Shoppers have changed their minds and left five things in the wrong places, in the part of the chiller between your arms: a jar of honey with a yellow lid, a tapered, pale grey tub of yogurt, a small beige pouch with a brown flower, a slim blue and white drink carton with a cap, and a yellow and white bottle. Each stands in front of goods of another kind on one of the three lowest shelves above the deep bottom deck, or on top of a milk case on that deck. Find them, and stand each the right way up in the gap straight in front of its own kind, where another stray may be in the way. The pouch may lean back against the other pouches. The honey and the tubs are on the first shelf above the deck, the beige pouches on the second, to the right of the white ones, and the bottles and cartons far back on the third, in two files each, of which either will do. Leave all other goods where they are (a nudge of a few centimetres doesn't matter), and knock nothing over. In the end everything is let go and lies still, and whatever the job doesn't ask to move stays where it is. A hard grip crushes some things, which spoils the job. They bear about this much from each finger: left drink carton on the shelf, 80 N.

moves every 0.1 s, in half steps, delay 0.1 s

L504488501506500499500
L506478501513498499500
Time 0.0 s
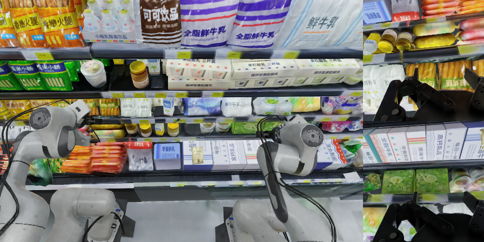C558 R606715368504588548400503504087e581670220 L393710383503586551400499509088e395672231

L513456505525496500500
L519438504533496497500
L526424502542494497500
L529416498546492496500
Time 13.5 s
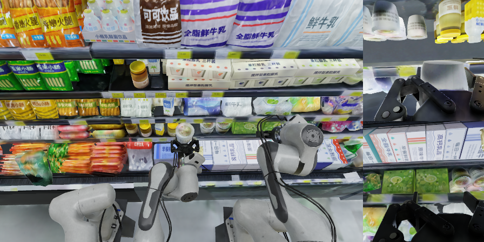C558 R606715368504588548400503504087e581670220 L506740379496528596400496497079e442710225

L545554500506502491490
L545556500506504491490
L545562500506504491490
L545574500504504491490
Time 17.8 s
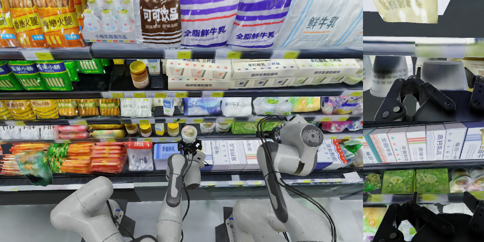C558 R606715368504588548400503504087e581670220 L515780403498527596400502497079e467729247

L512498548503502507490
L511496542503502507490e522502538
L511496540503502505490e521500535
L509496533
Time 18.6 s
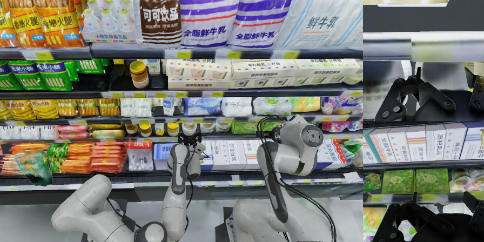C558 R606715368504588548400503504087e581670220 L515781414497526597400499497079e473730256

L508512512
L506518510
L507518504
L506516501
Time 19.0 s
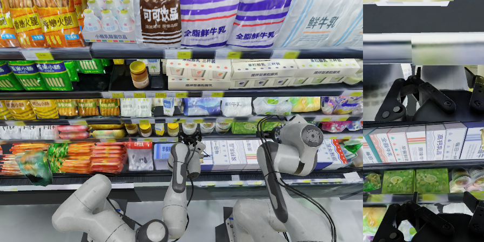C558 R606715368504588548400503504087e581670220 L515782416497526597400499497079e473731258

L506512501
L504508501
L504508501
L504508501
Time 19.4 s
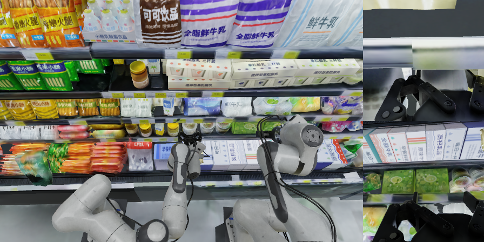C558 R606715368504588548400503504087e581670220 L515783416498525597400499498079e473732258

L504508501
L504506501
L504506501
L502506498
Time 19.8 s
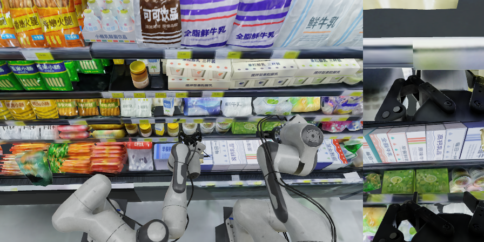C558 R606715368504588548400503504087e581670220 L516783416498525597400500498079e473732258

L502506498
L502506498
L500506498
L500506498
L500506498
L500506498
L500506498498500502514
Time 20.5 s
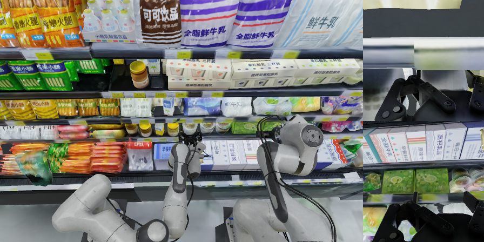C558 R606715368504588548400503504087e581670220 L516783416498525597400500498079e473732258

L500506498498500502509
L499506496498500502509
L498504498
L495494487
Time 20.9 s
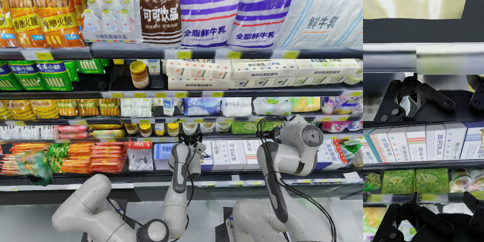C558 R606715368504588548400503504087e581670220 L517785416498526597400500498088e473733258

L493488476
L495488460
L494488447
L487488440
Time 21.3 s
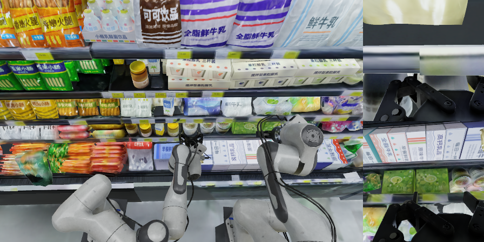C558 R606715368504588548400503504087e581670220 L518785413499526597400500499088e472733256

L484488435
L480484428e468460441
L477482423e465454439
L471478411
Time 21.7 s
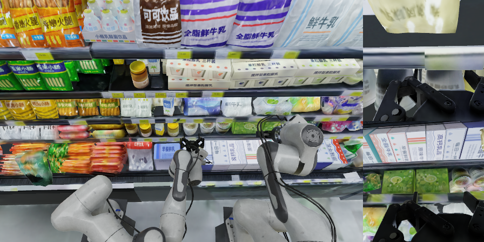C558 R606715368504588548400503504087e581670220 L520784405500525597400499500088e468732250

L467476400496494499500
L466478414496494499500
L448476421
L432474431498494500500
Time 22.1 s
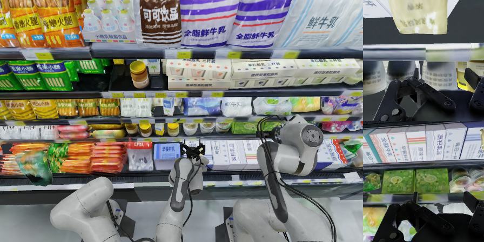C558 R606715368504588548400503504087e581670220 L520782393500525597400500500088e463728241

L405470450
L388466462500494500500
L391468473
L392466479500498498500
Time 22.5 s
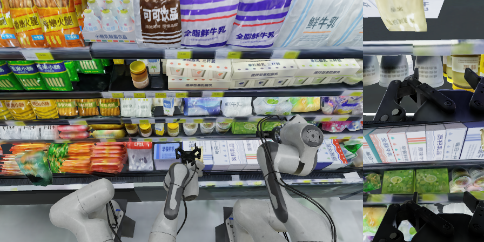C558 R606715368504588548400503504087e581670220 L509779388498524597400499498088e457725234

L391464483
L386464486500500498500
L382464485
L381466483502500500500
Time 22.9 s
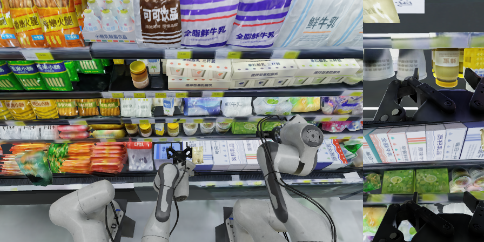C558 R606715368504588548400503504087e581670220 L496775388498523597400500498088e452725230

L385466482
L410474481
L420478484
L428482484
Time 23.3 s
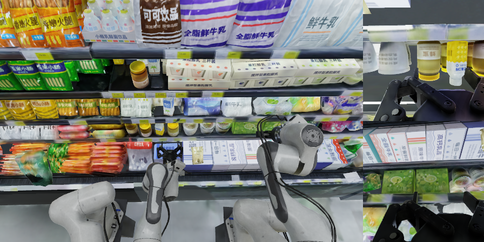C558 R606715368504588548400503504087e581670220 L484771387498521598400499498088e447725227

L431484486
L435486487
L442488487
L450492486498500498500
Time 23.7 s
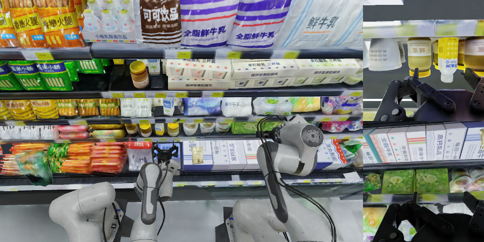C558 R606715368504588548400503504087e581670220 L478769387498521598400499498088e445724225

L454492485
L458494484
L458494486
L456494486
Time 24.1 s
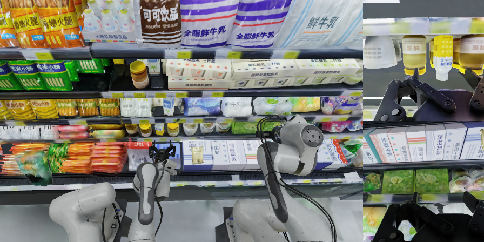C558 R606715368504588548400503504087e581670220 L475768387498520598400500498088e444724224

L458496486
L464498488
L470500487
L472500487
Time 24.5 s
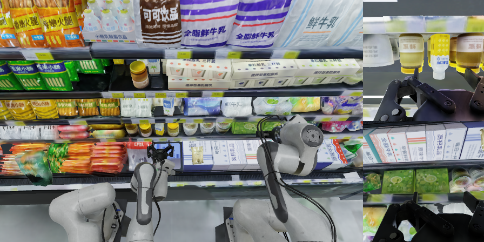C558 R606715368504588548400503504087e581670220 L473767386498520598400500498088e443724224

L474502488
L474502488
L478502489
L486502491
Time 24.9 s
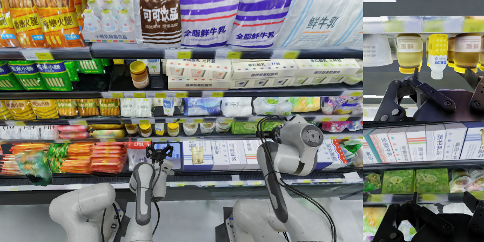C558 R606715368504588548400503504087e581670220 L471767386498520598400500498088e442724223

L493500494
hold
hold
L503498503
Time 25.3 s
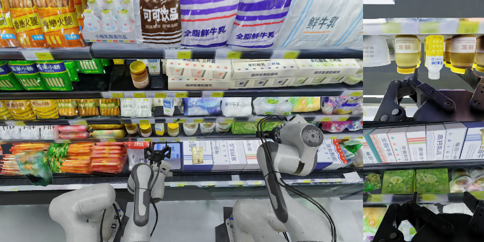C558 R606715368504588548400503504087e581670220 L469767385499521598400500498088e441723223

L503500503
hold
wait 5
L501504523502502502478
L499506541502504502478
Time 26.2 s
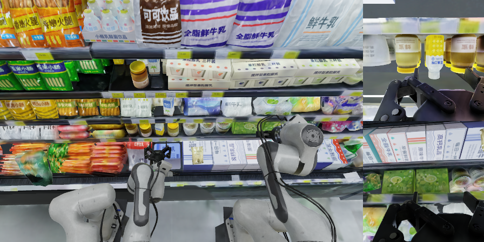C558 R606715368504588548400503504087e581670220 L470767385499522598400500499085e443723224

L497508569502508502481
L494508591503510503492
L497506577505508503500
L499504576507508506500
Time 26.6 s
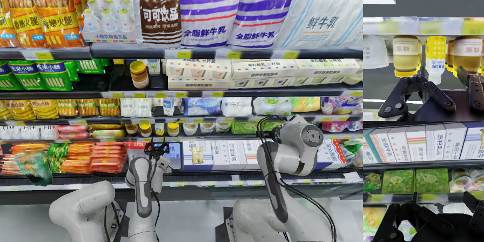C558 R606715368504588548400503504087e581670220 L468769394502524597400502501066e452727231

L506504565507508506500
L511502552507508506500
L510500547507506506500e539536552
L511500543507506506500e534526547
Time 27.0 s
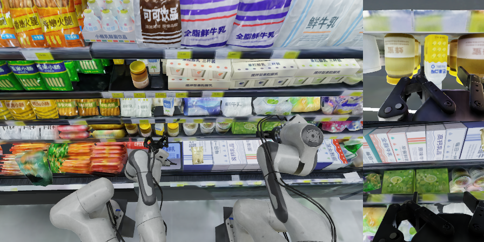C558 R606715368504588548400503504087e581670220 L468769402503523597400502503066e462732241

L510498539505504503500
L508500535505504503500
L508498528503504503500
L511498525505504505500e518506529
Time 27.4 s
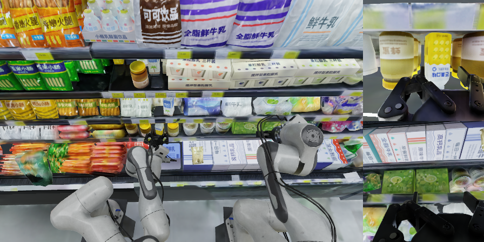C558 R606715368504588548400503504087e581670220 L468770407504523597400502503066e466733246

L509496525505504505500
L509498525505502503500
L506502518
L508500512
